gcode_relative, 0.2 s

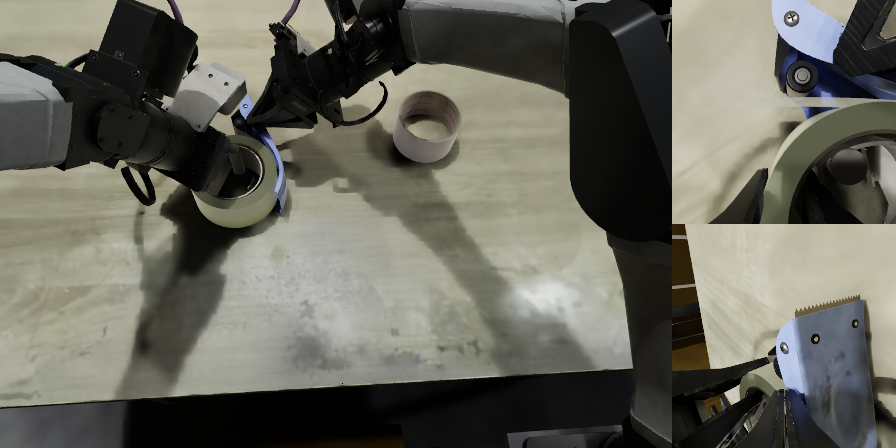R 406 51 66, -7 79 -61, 6 -60 -80, 0. L 370 112 42, 39 -24 -89, -55 -84 -2, 17. Camera 42 -1 555, 41 -6 -91, -6 -100 4

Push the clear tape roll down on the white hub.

T2 G91 G1 X-0.4 Y-0.2 Z-0.3 A0.0 B0.0 C0.0 S0.0
